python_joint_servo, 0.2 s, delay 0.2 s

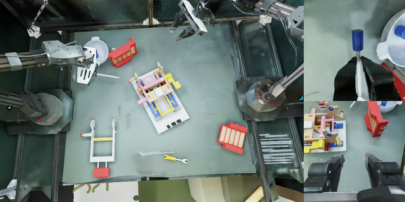R joints -53 8 10 44 65 91, 248 -93 181, -24 61 -75, 93 36 -1, 35. L joints 30 -9 44 11 55 -144, 153 263 62, 11 9 -99, 97 -22 9, 6. Camera -204 20 861, 26 -1 -97, -6 -100 -1
right.servo_j([-0.922, 0.141, 0.183, 0.768, 1.126, 1.581])
right.gripper.move(0.035)
left.servo_j([0.524, -0.154, 0.773, 0.184, 0.968, -2.513])
left.gripper.move(0.006)

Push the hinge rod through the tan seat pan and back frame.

right.gripper.move(0.036)
left.servo_j([0.516, -0.155, 0.588, 0.148, 1.080, -2.214])
left.gripper.move(0.000)
